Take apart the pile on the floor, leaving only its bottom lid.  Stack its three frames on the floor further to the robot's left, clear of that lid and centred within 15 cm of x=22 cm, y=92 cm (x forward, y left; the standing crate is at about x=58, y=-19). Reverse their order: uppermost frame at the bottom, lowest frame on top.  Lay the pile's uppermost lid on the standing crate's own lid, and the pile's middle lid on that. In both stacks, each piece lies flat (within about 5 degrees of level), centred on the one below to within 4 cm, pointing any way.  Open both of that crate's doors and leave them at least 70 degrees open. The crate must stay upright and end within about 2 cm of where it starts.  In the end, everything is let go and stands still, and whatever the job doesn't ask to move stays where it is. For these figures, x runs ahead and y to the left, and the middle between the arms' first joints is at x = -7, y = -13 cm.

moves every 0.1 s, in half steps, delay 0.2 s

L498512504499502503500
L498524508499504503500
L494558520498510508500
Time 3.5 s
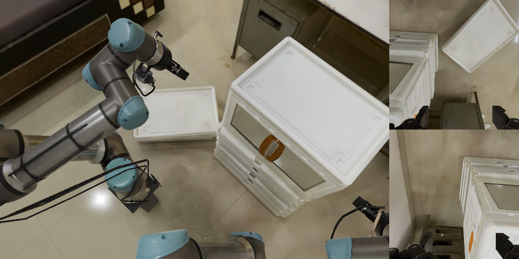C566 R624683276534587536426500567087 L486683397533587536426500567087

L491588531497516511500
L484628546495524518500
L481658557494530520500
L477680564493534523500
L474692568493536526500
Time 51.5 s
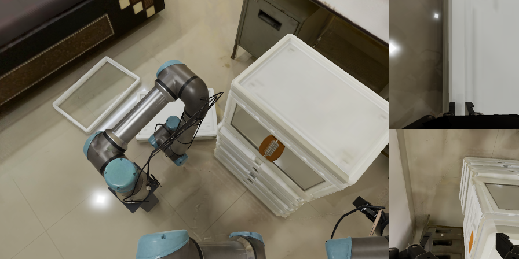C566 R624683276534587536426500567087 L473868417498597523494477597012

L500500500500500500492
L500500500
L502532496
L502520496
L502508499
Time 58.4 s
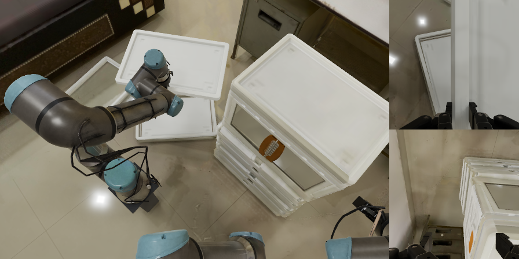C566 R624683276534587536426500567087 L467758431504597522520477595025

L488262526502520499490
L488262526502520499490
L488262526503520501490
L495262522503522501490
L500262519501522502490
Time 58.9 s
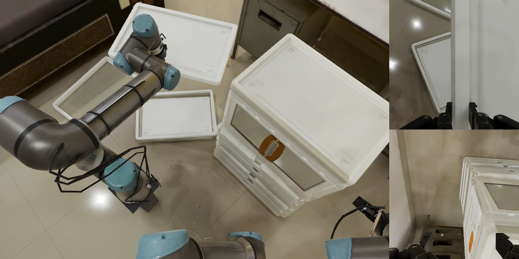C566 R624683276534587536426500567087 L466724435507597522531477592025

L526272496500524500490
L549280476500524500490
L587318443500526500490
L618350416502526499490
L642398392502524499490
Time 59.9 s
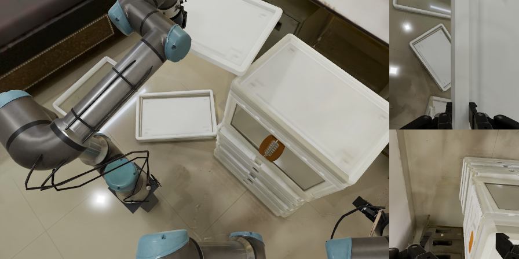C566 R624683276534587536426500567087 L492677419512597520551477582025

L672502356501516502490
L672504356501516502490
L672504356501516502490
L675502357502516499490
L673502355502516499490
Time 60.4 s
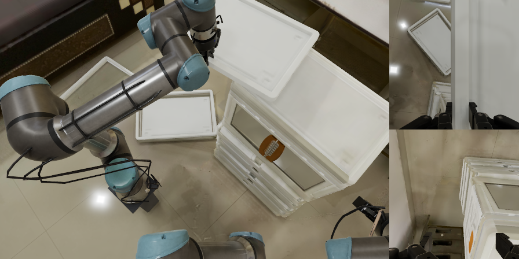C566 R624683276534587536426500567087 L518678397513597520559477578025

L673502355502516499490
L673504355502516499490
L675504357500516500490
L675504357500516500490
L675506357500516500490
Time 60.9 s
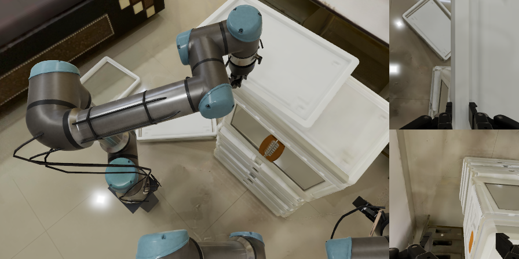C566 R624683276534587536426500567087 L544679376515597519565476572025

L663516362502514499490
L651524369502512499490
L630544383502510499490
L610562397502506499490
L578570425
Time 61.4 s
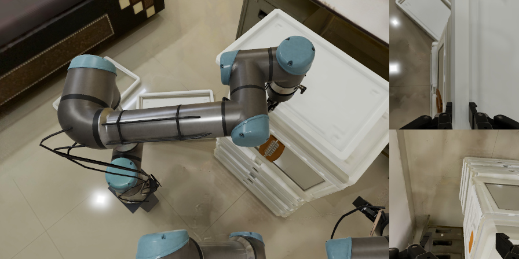C566 R624683276534587536426500567087 L569681356516597518570476567025

L551576449
L529568470
L514556484
L507538493
L503524498
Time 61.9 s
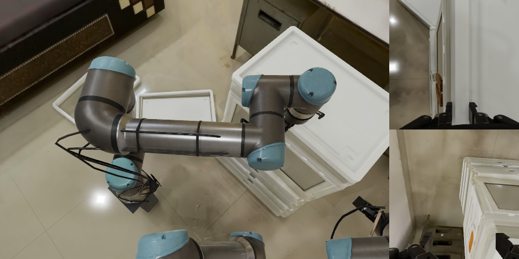C566 R624683276534587536426500567087 L579691347516597518571476566025

L502512499
L502506499
hold
hold
hold
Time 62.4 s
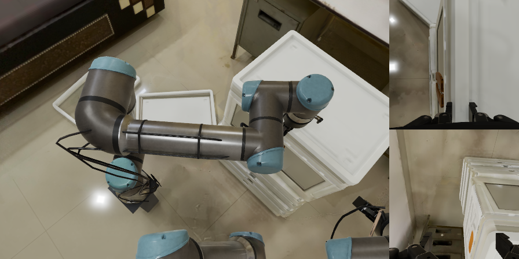C566 R624683276534587536426500567087 L579694346516597518571476566025

L500500500500500500521
L500500500500500500521
L496488498500500500525
L495474496500500500525
L483448499498500501518
L469422503497498499500
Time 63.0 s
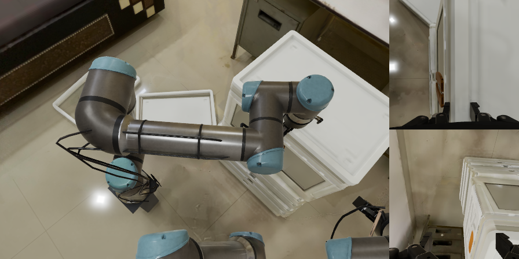C566 R624683276534587536426500567087 L579694346516597518571476566046

L432426531497494499500
L398438560497490499500
L364460593497486499500
L340478613497484499500
L326492626498482501500
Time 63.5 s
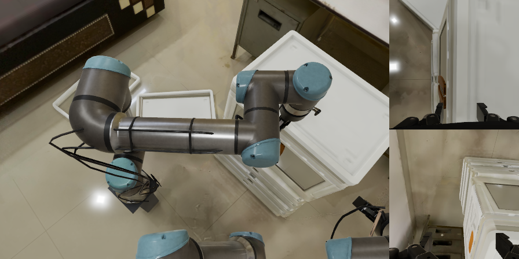C566 R624683276534587536426500567087 L570685350516597518569476568050

L319498633498482501500
L314502636498482501500
L312504637496482500500
L311504638496480500500
L311504638496480500500
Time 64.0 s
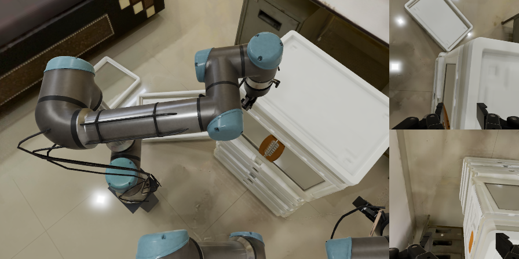C566 R624683276534587536426500567087 L544684370514597518563477574050

L312510637496480500500
L311518636497480499500
L315534633497478499500
L317550630497478499500
L324576623496476500500
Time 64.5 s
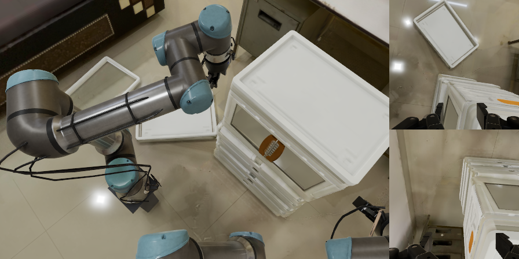C566 R624683276534587536426500567087 L516686391512598517555479581050

L332598616496474500500
L348626603496472500500
L362650592496472500500
L384674575496472500500
L402692562497472502500
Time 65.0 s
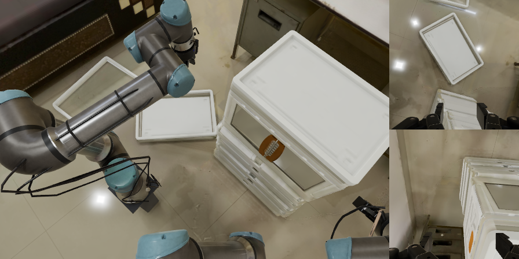C566 R624683276534587536426500567087 L492700409509598517543481588050

L423708544497474502500
L439716531497474502500
L457722518496476500500
L468726509496476500500
L475728502496476500500
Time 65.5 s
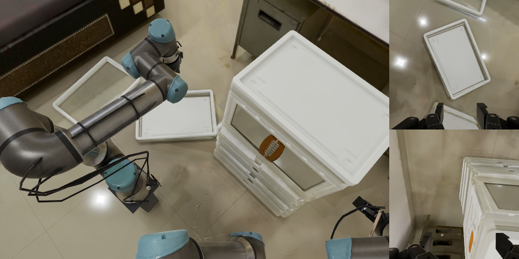C566 R624683276534587536426500567087 L480730417506599516531483594050

L480728498496476500500
L482728497496476500500
L482728497497476502500
L483730496497478502500
L483730496497478502500
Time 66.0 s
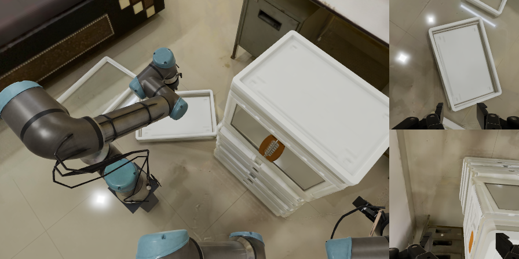C566 R624683276534587536426500567087 L477765418504599514519486597050

L483730496497478502500
L483728496497478499500
L483728496497476499500
L482728495497476499500
L483730496496478500500
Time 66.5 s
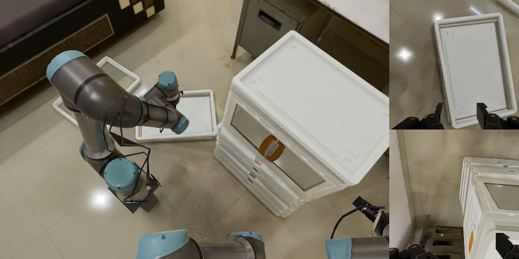C566 R624683276534587536426500567087 L475800418501599513508487599050

L485730495496480500500
L488726496498484501500
L491720496498486501500
L492712498498490501500
L492708498500492500500
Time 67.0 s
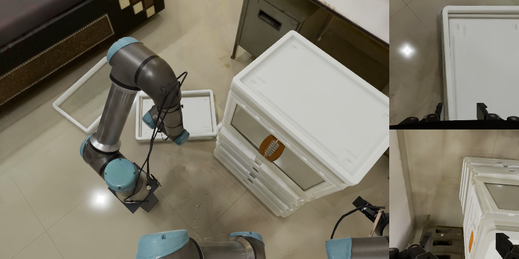C566 R624683276534587536426500567087 L473834417500599511497489599050

L494694499500494500500
L496684500
L497648499
L497616499
L497576499
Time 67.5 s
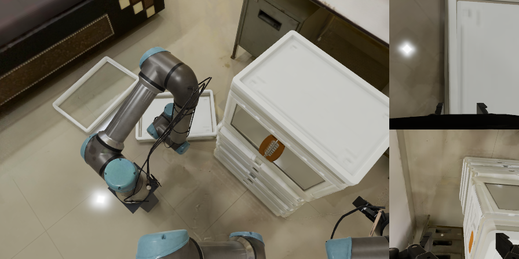C566 R624683276534587536426500567087 L472864417499599511494489599050

L498544501
L498524501
L499512503
L499506503
hold
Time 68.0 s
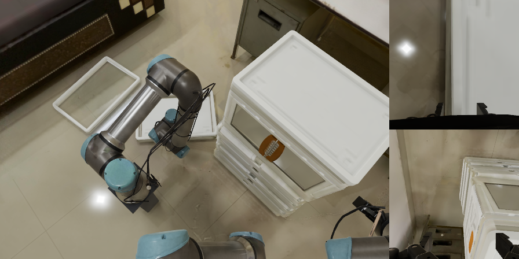C566 R624683276534587536426500567087 L472873417499599511494489599050

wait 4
L502506499
L502516499
L502532499
L502546499
L502548499
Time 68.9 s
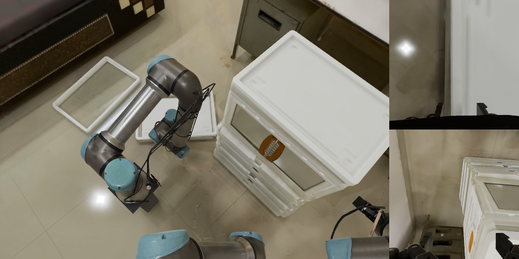C566 R624683276534587536426500567087 L472875417499599511493489599050

L502548499
L502540499
L500532500
L500522500
L500514500
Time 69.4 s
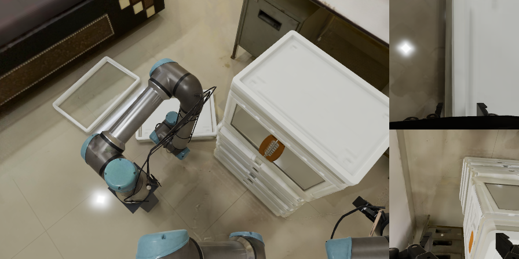C566 R624683276534587536426500567087 L472881417499599511493489599050

L500508500500500500489
L500504500500500500489
L500502500500500500460
L500500500500500500460
L502500499500500500460
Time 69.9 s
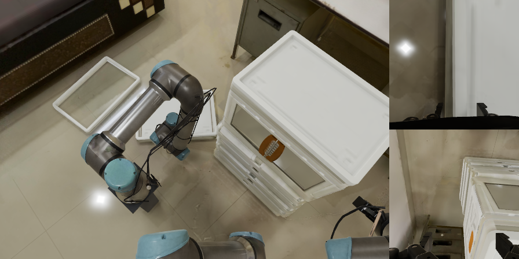C566 R624683276534587536426500567087 L472883417499599511493489599040

L500500500500500500461
L500500500500500500475
L500500500500500500479
L500500500500500500479
L500500500500500500479
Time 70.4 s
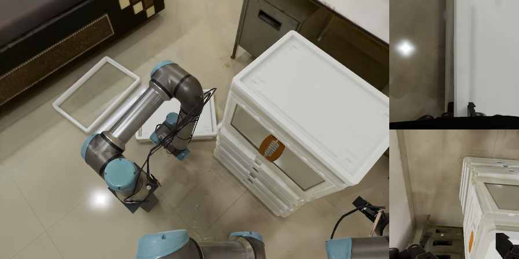C566 R624683276534587536426500567087 L472883417499599511493489599021

L500488500
L498474501
L495446503
L492418505
L481400512500498500490
L472392515500496500490
L444398531499488498490
L419408544499482498490
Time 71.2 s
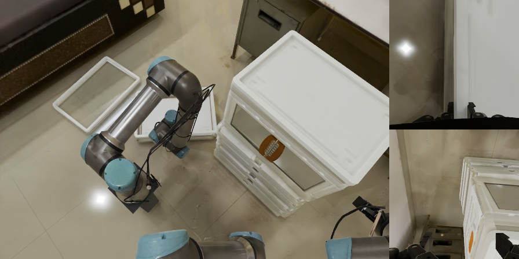C566 R624683276534587536426500567087 L471873418499599511493489599021

L382432565500472500490
L354454580500464500490
L332474594500458500490
L320486601500456500490
L312492607500454500490
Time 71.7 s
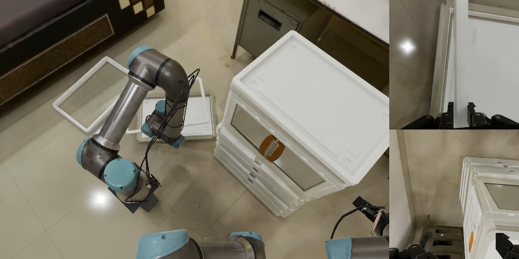C566 R624683276534587536426500567087 L455863427498599510480490597021

L307494607500454500490
L306496608500452500490
L306496608500452500490
L306496608500452500490
L306496608500452500490
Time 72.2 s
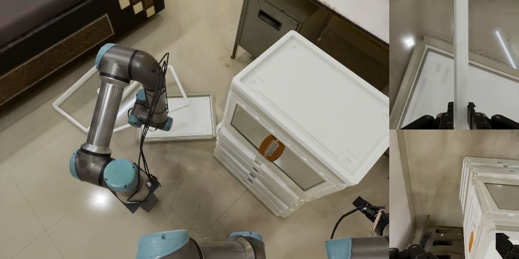C566 R624683276534587536426500567087 L427862443495599509457490590021

L304496609500452500490
L304496609500452500490
L304498605500452500490
L304500605500452500490
L312510600500456500490
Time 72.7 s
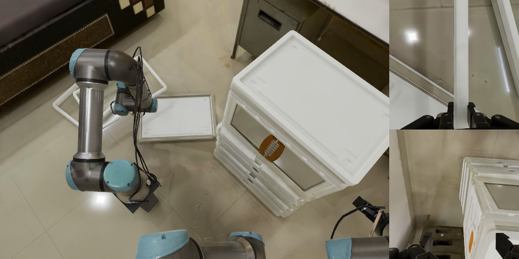C566 R624683276534587536426500567087 L398862459493599508436490576021

L321520594500458500490
L352548577500468500490
L383572562500478500490
L421582540500488500490
L451584524500494500490
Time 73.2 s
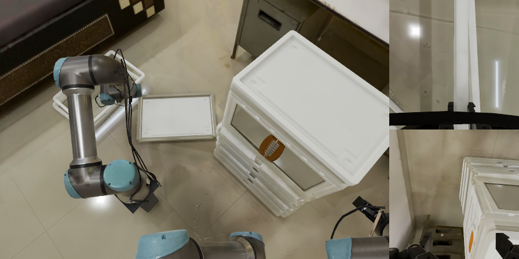C566 R624683276534587536426500567087 L372866474492599506422490561021

L472572513
L487558506
L494540502
L497524502
L498512501
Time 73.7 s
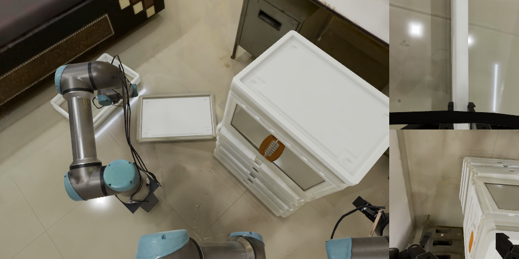C566 R624683276534587536426500567087 L366877476492599506420490559021

L498506501
hold
hold
hold
hold
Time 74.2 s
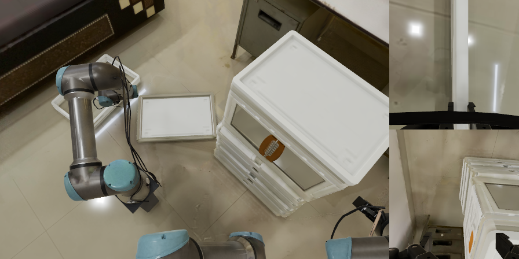C566 R624683276534587536426500567087 L366878477492599506420490559021

hold
L500500500500500500523
L500500500500500500523
L500486500500500500523
L500474500500500500523
L502438499500500500516
L503404498
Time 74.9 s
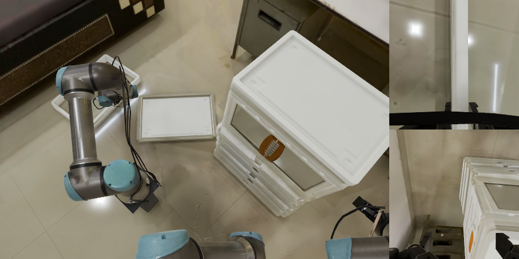C566 R624683276534587536426500567087 L366878477492599506420490559043

L511376495
L519358493
L535348488501502497500
L548342482
L576332471501504494500
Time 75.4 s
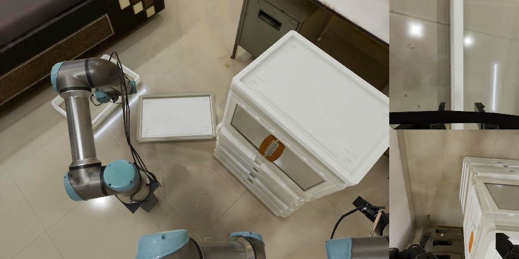C566 R624683276534587536426500567087 L367862476492599506420490559044

L599326461501506494500
L623324451500508493500
L640326445500508493500
L651330440502508492500
L656332437502508492500
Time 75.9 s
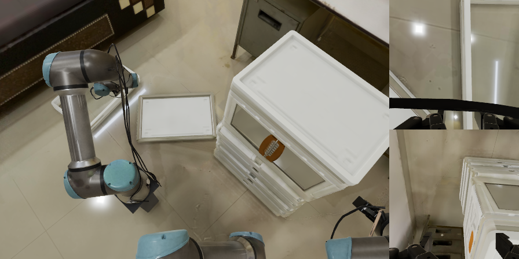C566 R624683276534587536426500567087 L381837471495600507422492562044

L660334435502510492500
L661334434502510492500
L660336432502510492500
L660336432502510492500
L661338429502508492500
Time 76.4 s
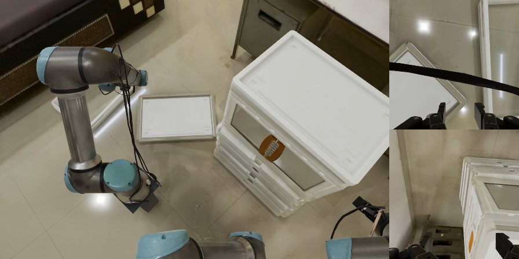C566 R624683276534587536426500567087 L405811462499600508425494565044

L662338426502508492500
L661342422502508492500
L662344419502508492500
L662348412504508491500
L662350408504508491500
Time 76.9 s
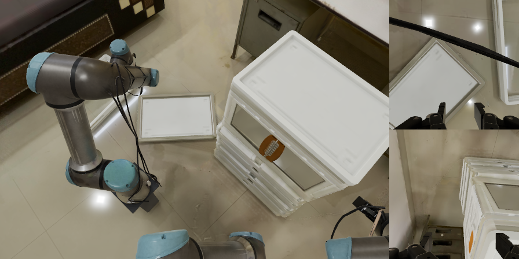C566 R624683276534587536426500567087 L429787452504599509427497569044

L662354400504508491500
L660358394504506491500
L660362387505506490500
L660366383505506490500
L657372375505504490500
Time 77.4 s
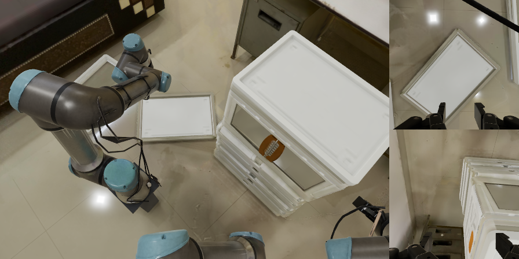C566 R624683276534587536426500567087 L454765439509599511430498571044

L657378370505504490500
L654384362506502491500
L653390356508502490500
L651396350508502490500
L648400345508502490500
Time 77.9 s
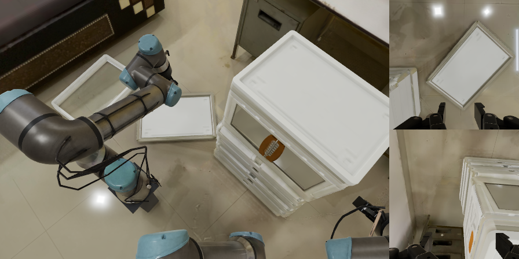C566 R624683276534587536426500567087 L478746420515598514432500573044

L647404343508500490500
L645406340510500489500
L649414340510500489500
L651420339511500488500
L657438340513500487500
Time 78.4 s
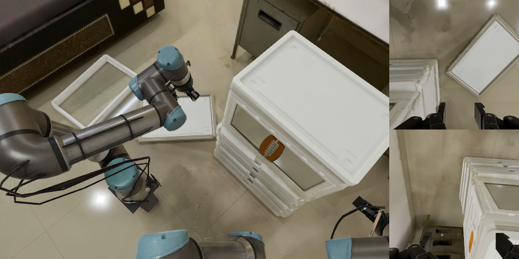C566 R624683276534587536426500567087 L501731397520596519432500573044

L661454342514500484500
L661478347515500483500
L661496354517500482500
L661518361519500481500
L658540368519500481500
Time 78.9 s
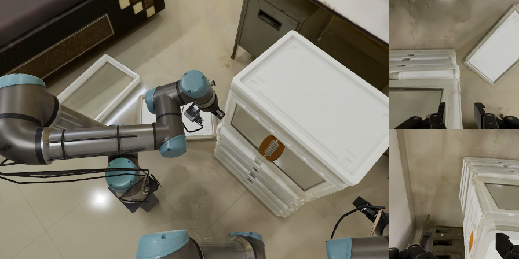C566 R624683276534587536426500567087 L526723374527593526432499573044

L654558372520500480500
L652570378519500478500
L643574386520500480500
L634574394519500481500
L608562416516500485500
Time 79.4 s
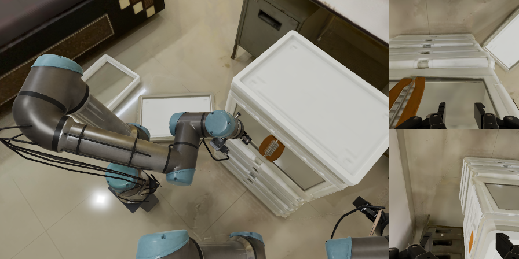C566 R624683276534587536426500567087 L550730355536586535432499573044

L583550433511500488500
L553532457507500493500
L531520474504500495500
L516510485
L507504493
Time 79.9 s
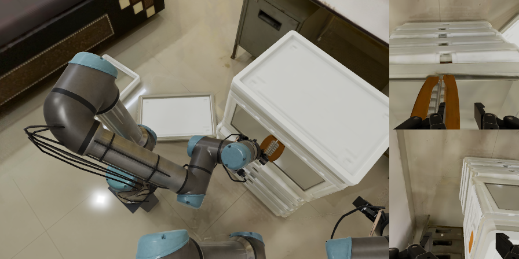C566 R624683276534587536426500567087 L563738344542581541432498573044

L504502495
hold
hold
hold
hold
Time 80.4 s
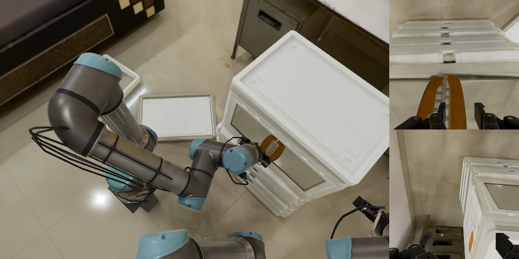C566 R624683276534587536426500567087 L564739343542581541432499573044

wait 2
L504510507
L509518511
L520532520
L529542527
L531538530
L531530530
L528520525
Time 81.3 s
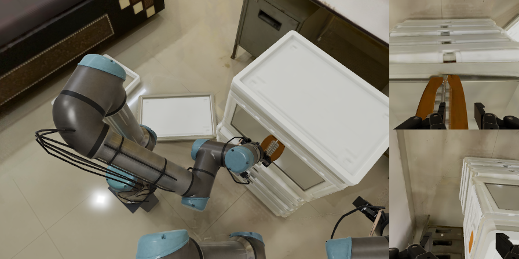C566 R624683276534587536426500567087 L567743345542581541432499573044

L524510520
L518504514
L511500510
L508500505500500500491
L505498504500500500491
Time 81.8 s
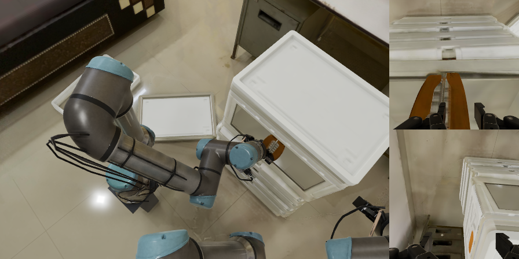C566 R624683276534587536426500567087 L570745349542581541432498573044

L504498502500500500460
L503498501500500500460
L503498501500500500464
L503500501500500500466
L501500502500500500472
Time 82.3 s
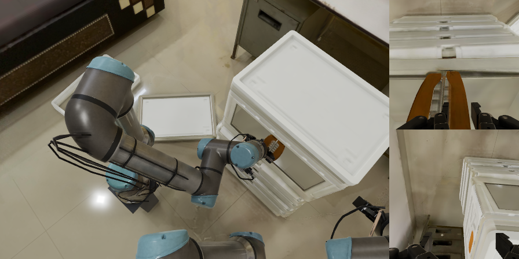C566 R624683276534587536426500567087 L571745349542581541432498573028

L500500500500500500472
L500500500500500500472
hold
L496500498
L495500496500504500490
L487500491500510500490
L482500486500516500490
L470500479500524500490
L460500473500530500490
L448502469500538500490
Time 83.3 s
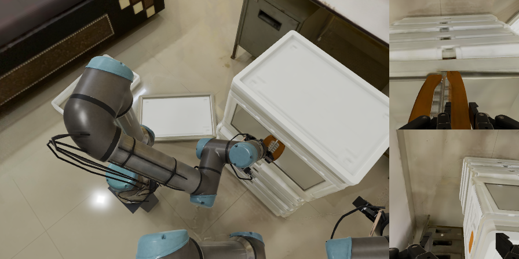C566 R624683276534587536426500567087 L570745348544581539435498576028

L438502466501546502490
L428502465501552502490
L422502466501556502490
L417502470501558502490
L412502473501558502490
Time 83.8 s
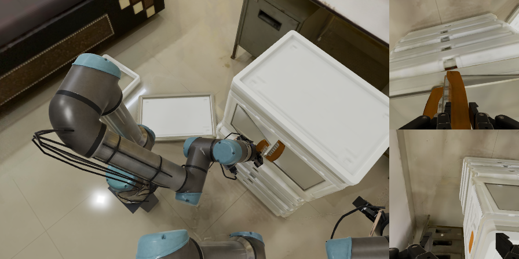C566 R624683276534587536426500567087 L561745343551581529454498589028

L411502478500558500490
L408502485500560500490
L406502490500560500490
L407500495501560502490
L407500502501560502490
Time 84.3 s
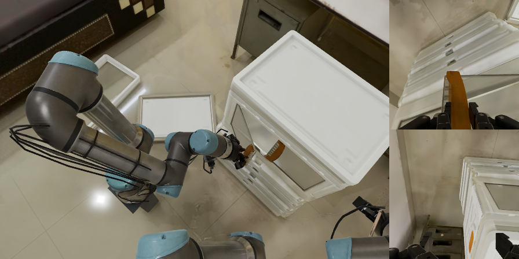C566 R624683276534587536426500567087 L548745340557581512483498598028

L407500507501560502490
L409502513501560502490
L409502517500560500490
L411502523498560501490
L411502528498560501490
